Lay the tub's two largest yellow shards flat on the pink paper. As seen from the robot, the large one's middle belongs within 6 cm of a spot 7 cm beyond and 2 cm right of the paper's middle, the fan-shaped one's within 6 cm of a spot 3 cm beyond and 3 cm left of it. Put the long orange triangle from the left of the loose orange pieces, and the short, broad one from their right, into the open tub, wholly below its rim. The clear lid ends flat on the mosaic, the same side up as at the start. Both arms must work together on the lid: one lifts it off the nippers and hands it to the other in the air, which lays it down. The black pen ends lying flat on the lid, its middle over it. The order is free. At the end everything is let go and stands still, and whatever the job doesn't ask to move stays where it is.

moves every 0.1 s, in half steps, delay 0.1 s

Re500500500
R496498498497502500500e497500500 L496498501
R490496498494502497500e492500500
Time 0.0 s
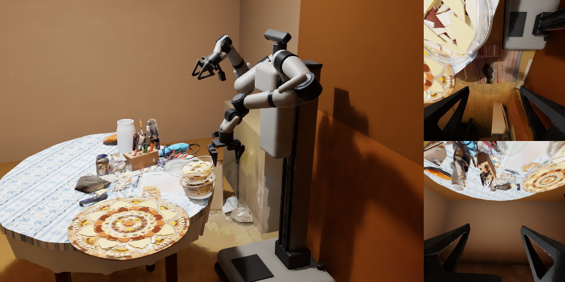C520 R482607766427563474532498405089e551626830 L516674661500600500594500535089e585587628

R483496496490504495500e486502499
R479492498487504495500e485502498
R475490499483506494500e482502498
R470488497481508491500e478502496
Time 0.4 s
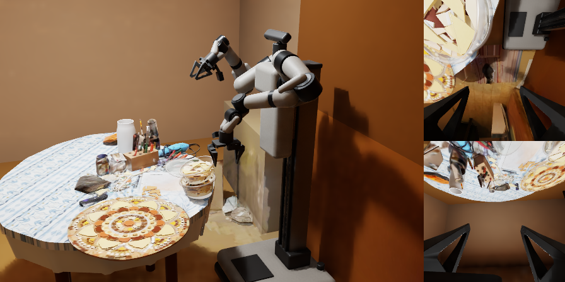C520 R479608765430565471530491405089e549627830 L516674661500600500594500535089e585587628

R468486494479508489500e472502496
R462486494478508488500e469502496
R459486494478510488500e468502494
R456488491477510486500e466502493
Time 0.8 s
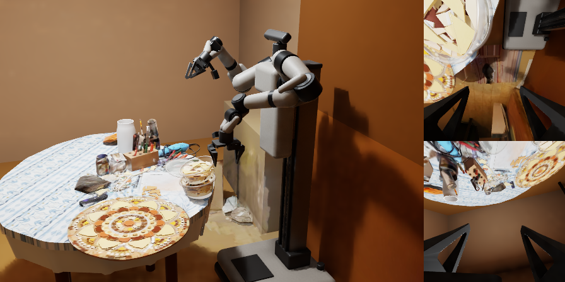C520 R472607763435567464524474407089e544627829 L516674661500600500594500535089e585587628

R457490488477510483500e463500493
R455490484475510479500e462500491
R456492478477510478500e458498490
R456494476478510479500e458496487
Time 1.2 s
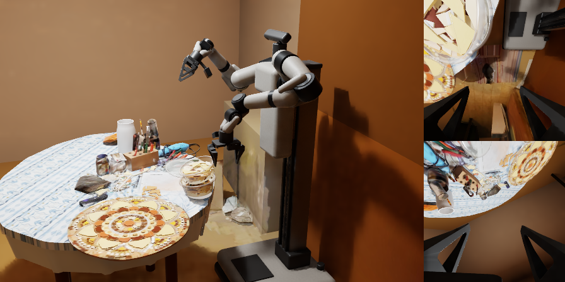C520 R464608760444570457512455411089e537627827 L516674661500600500594500535089e585587628

R457496471480508478500e458496487
R459498464480506475500e457492485
R462502459483506472500e455490484
R468502453486506473500e455488481
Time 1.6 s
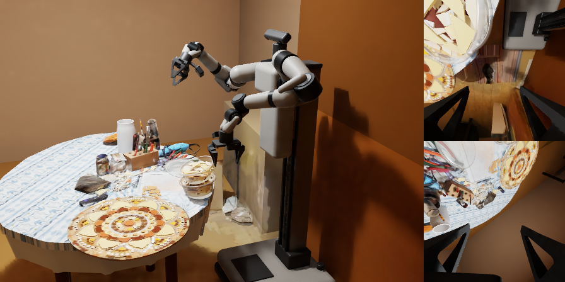C520 R456610752456573448498442419089e528627825 L516674661500600500594500535089e585587628

R472506449488506473500e457486480
R478508444491506473500e457484480
R484512441494504473500e458480478
R491516437497502473500e460478477
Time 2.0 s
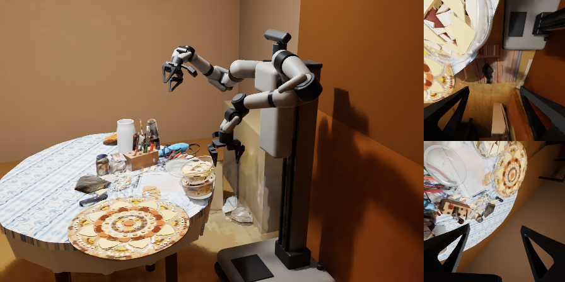C520 R451615741471578444482438424089e520624821 L516674661500600500594500535089e585587628

R497518438501502472500e460476477
R507520437504502472500e461474476
R512520440507502475500e466472477
R517526441508502476500e468472477
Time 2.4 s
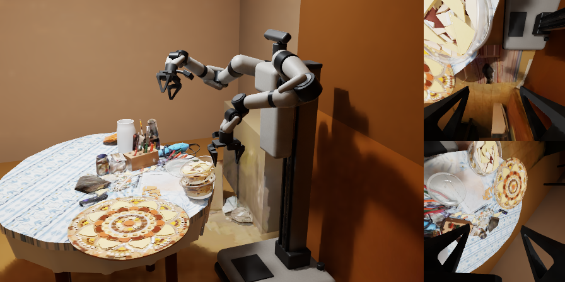C520 R452622728489583445468445423089e512620816 L516674661500600500594500535089e585587628

R523530446512502478500e470470476
R528532450515502478500e473468476
R532532455518500481500e475468476
R531532463518502484500e478468476
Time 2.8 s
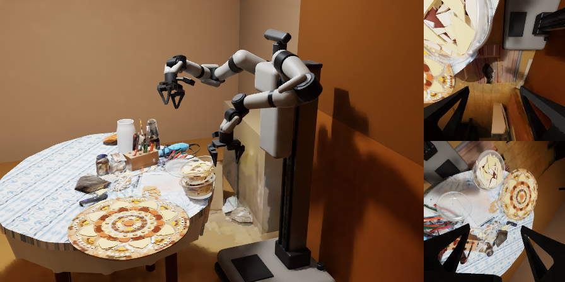C520 R459631717505588453458459419089e507615812 L516674661500600500594500535089e585587628

R535532470519502485500e481468479
R536534477520502487500e484468480
R533534483520502490500e485470481
R532532490520502492500e489472483
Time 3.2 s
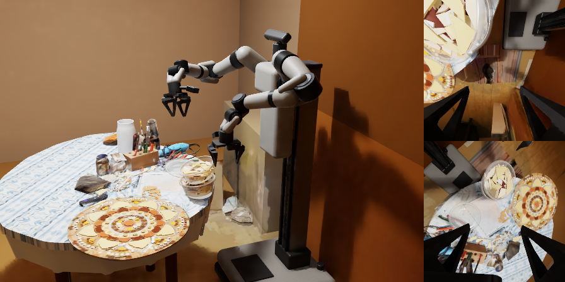C520 R467640711516592465453476415089e504609808 L516674661500600500594500535089e585587628

R530530494521502494500e491472484
R528528498520502495500e492474486
R523524501517502495500e493478487
R518520505514502498500e496480490
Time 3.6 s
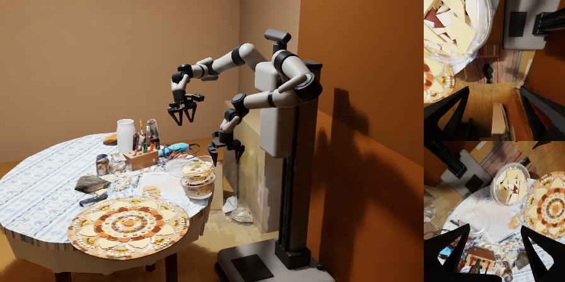C520 R474648710521595478452491413089e502605805 L516674661500600500594500535089e585587628

R514518506513504499500e498482491
R513512505511502500500e496484493
R508506503508502500500e496488493
R501502501e497492494
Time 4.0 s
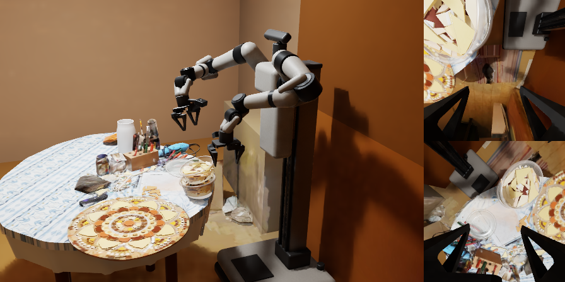C520 R478652711523596486450499413089e501602804 L516674661500600499594500535089e585587628

Re499496499
R496498501
R497496500
R497496500
R497496500
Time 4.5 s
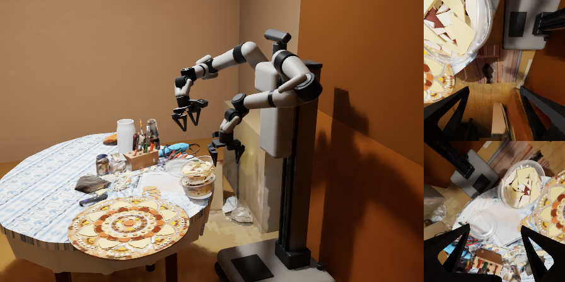C520 R479652711523596487450500413089e501601803 L516674661500600500594500535089e585587628

hold
hold
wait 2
R501514513497502506500
R502528523494504511500
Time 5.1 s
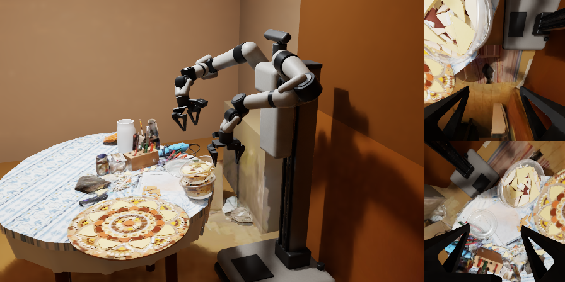C520 R478652711522597487450499414089e502601804 L516674661500600500594500535089e585587628

R505546538488508516488
R507560548485510519488e549464559
R508554547487510515494e545458549
R504546548487510518492
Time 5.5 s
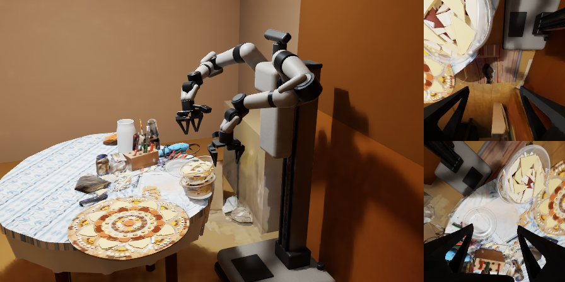C520 R480662718510597478446487417077e508597812 L516674661500600500594500535089e585587628

R495540542482510525492
R516556547487508515495
R514560550487510515491
R509552546484510521491e537472520
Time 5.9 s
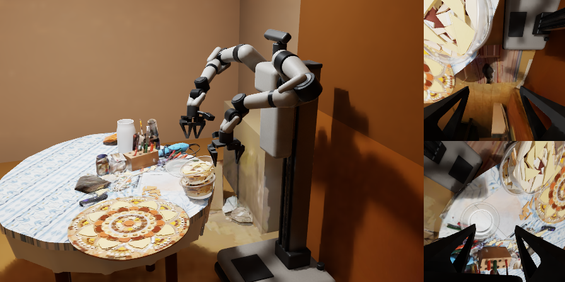C520 R479670726493594468443470423066e517592820 L516674661500600500594500535089e585587628

R515554546485510516500e531474513
R502546547485510519492
R487538545483510526492
R508554550487510518495
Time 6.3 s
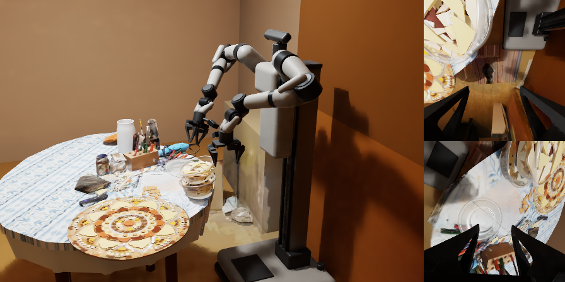C520 R480679734477587457445452432053e522589823 L516674661500600500594500535089e585587628

R513562553487512515491
R505554550485512519491
R509554549487510518500
R512550543488510514489
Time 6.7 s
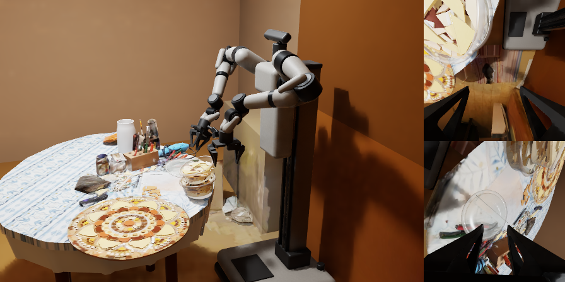C520 R481690743462578451448438441041e525592825 L516674661500600500594500535089e585587628

R508540536490508512489e496520496
R510534529491506511494e495520494
R501522516491504511500
R491508508491504511500
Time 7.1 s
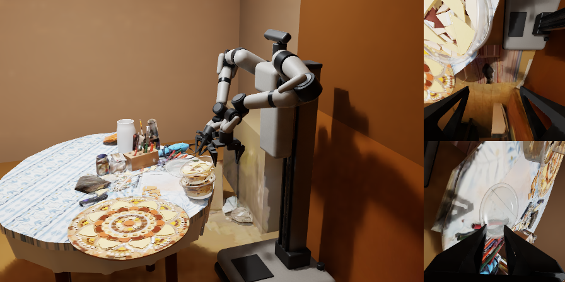C520 R483698751454572449450431447029e525596825 L516674661500600500594500535089e585587628

R502514509496502504500
R502514511497504503500
R500508506494502505500
R501510507494502505500
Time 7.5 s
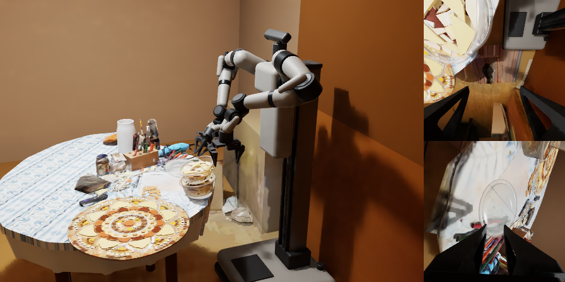C520 R483700753450569447452427451029e524598824 L516674661500600500594500535089e585587628

R501510507496502504500
R503508506496502504500
R500508506497502506500
R497506506
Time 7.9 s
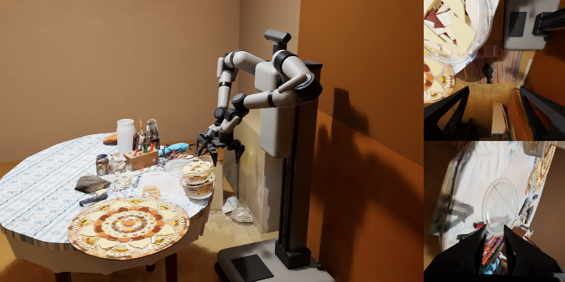C520 R483702754447566446454425453029e524601824 L516674661500600500594500535089e585587628

Re507508507
R497498500e507506507
R510502502
R514508506
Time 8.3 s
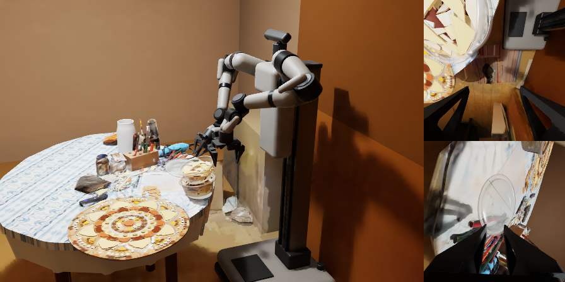C520 R482702754445564446456423454029e525602825 L516674661500600500594500535089e585587628

R507502502
hold
hold
hold
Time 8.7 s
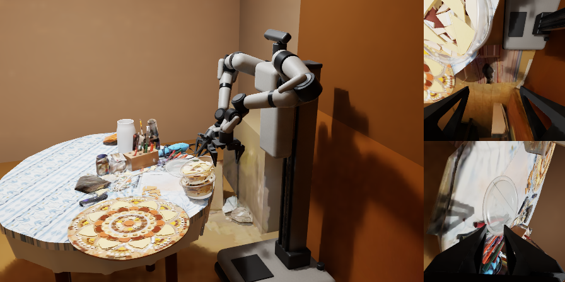C520 R483702755446565446455424453029e525602825 L516674661500600500594500535089e585587628

hold
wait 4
R497516500
R494532497
R494542497
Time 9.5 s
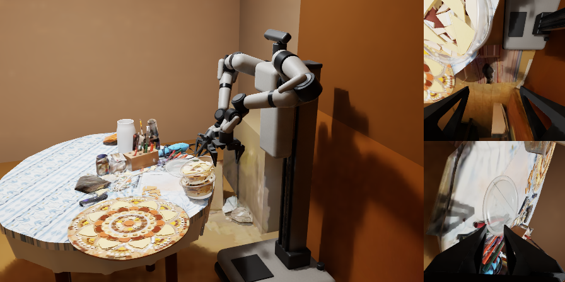C520 R482704755446565446455424453029e525603825 L516674661500600500594500535089e585587628

R497542494
R498530491
R499522493
R496514490e507524505
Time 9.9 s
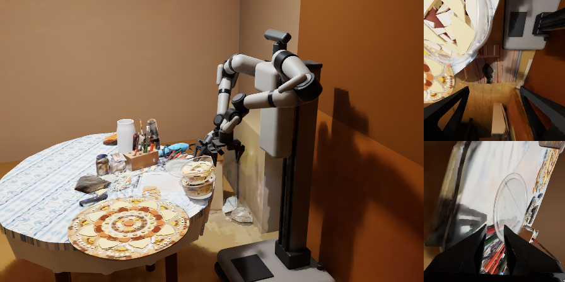C520 R482711754446566447454425453029e524610824 L516674661500600500594500535089e585587628

R492514491e510524505
R500510489
R506510489
R496506487
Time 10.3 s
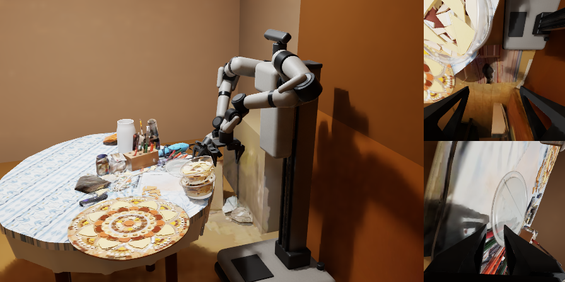C520 R479712753445564447455424454029e525613824 L516674661500600500594500535089e585587628

R491504484
R491500490497500500478
R496502496500500500478
R497502500500500500489
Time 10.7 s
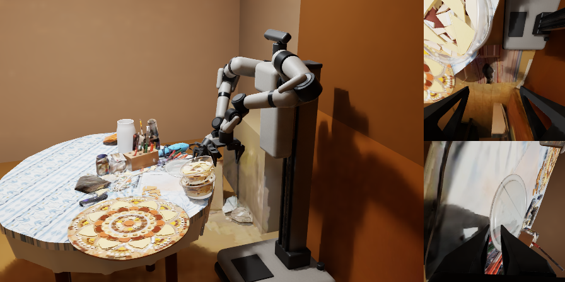C520 R478713750446564446455424454016e524614824 L516674661500600500594500535089e585587628

R501504501501500499494
R503506503501500499495
R503506503
R503506503
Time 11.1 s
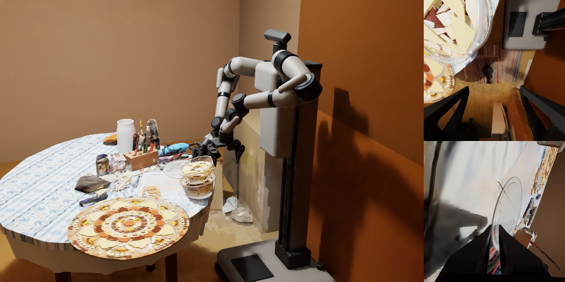C520 R478712750446564446455423454012e524614824 L516674661500600500594500535089e585587628

R499490499
R496474496
R495460491500500500489e507476513
R489452491e508474514
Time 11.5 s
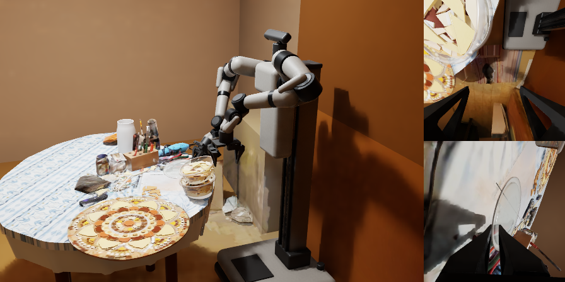C520 R478711750447565446454424453012e524613824 L516674661500600500594500535089e585587628

R488454492497500503490
R492458494499500501492
R484452488497500503493
R478446479495500507493
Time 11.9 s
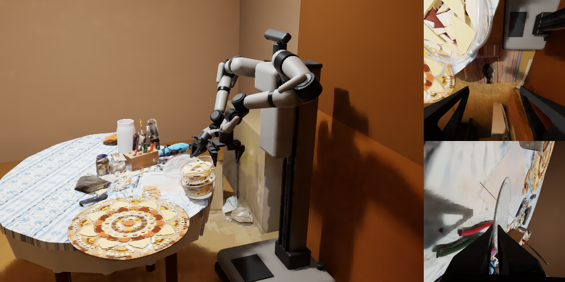C520 R476702747446564445455423454007e525608826 L516674661500600500594500535089e585587628

R480452481495500507494
R481458482496502504495
R485470489
R486478491
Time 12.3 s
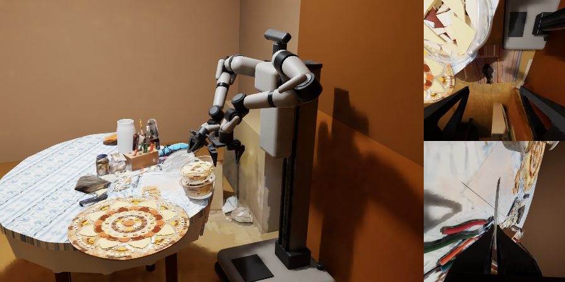C520 R473695744445562444456422456004e524604826 L516674661500600500594500535089e585587628

R488472492497498506497
R486462491495496507497
R482446487494494508497
R480434481491494508497
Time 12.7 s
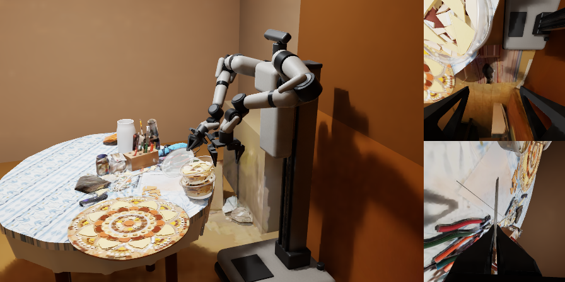C520 R472691744445561443457421456003e524602826 L516674661500600500594500535089e585587628

R481438482491494508497
R484450485494494508497
R491468490496496504497
R493476490496498504497
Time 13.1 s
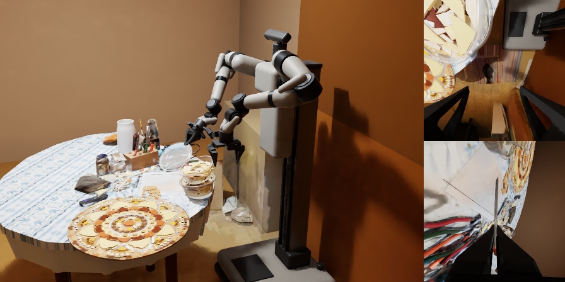C520 R470684742446559440461419456003e525597826 L516674661500600500594500535089e585587628

R493482493
R495484494
R495486494
R495486494
R496486493
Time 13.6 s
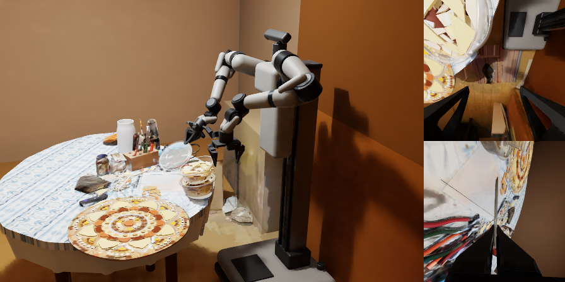C520 R470683742446558440461419457003e525597826 L516674661500600500594500535089e585587628

R496490496
R497496500
hold
hold
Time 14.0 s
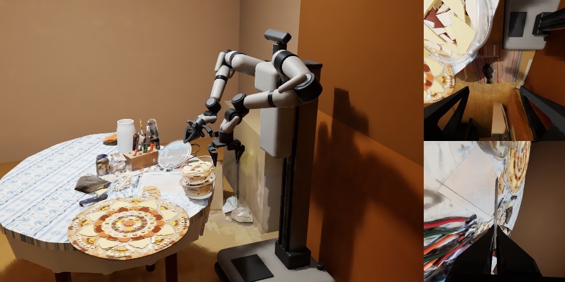C520 R469681741445557439462418457003e525596826 L516674661500600500594500535089e585587628

hold
R495498491497498500497 L499486487500500500495
R488496481 L497470473500500500496
R474494466493494498497 L482466465502504511491
R469494452492492497497 L470472468506508521494
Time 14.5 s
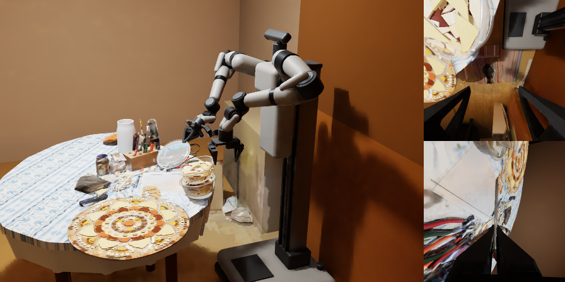C520 R467680739446555437463417459003e524598826 L514671659498600501594501533083e587585629

R460494445490490498497 L464488476509512527492e529466511
R462492438489488497497 L464500482509512527495e521474511
R473496456492492497497 L475500485503508519500
R478494452492492497497 L468496489505508523495
